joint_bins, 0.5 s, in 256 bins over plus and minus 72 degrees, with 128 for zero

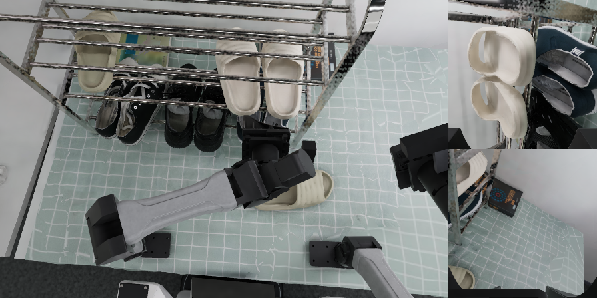R joints 3 54 90 -72 4 -27, 201 -322 354, 81 -2 -59, 27 -87 40, 56. L joints -68 99 89 -41 -53 40, 288 8 257, 88 -4 -47, -47 -7 -88, 40. Camera 23 48 915, 30 1 -96, 5 -100 0

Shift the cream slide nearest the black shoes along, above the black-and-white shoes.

128 128 128 128 128 128 194 139 135 126 145 135 139 138
